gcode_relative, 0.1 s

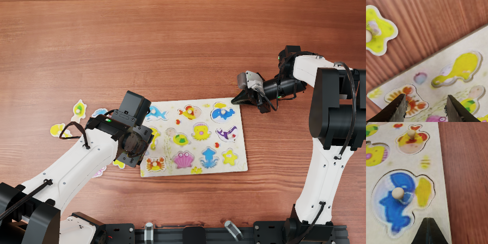R 372 -133 21, -6 83 -56, 100 2 -8, 0. L 229 136 58, 14 -12 -98, 88 -45 18, 36. Camera 12 19 880, 33 0 -94, -2 -100 -1

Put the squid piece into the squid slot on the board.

T1 G91 G1 X0.0 Y0.0 Z0.0 A-0.3 B0.0 C0.0 S0.0
T2 G91 G1 X7.4 Y10.5 Z0.6 A0.0 B0.7 C0.0 S30.8
